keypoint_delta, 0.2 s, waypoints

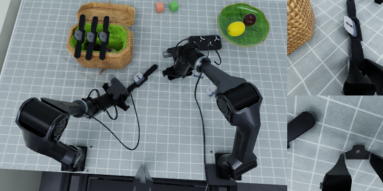R 152 863 362, -1 100 1, 97 1 23, 53. L -76 864 286, 50 71 49, 69 1 -72, 24. Camera 878, 0 95 30, 100 0 0

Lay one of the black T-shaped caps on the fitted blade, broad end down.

R499503500516501504488500497 L500500500484500517516500483
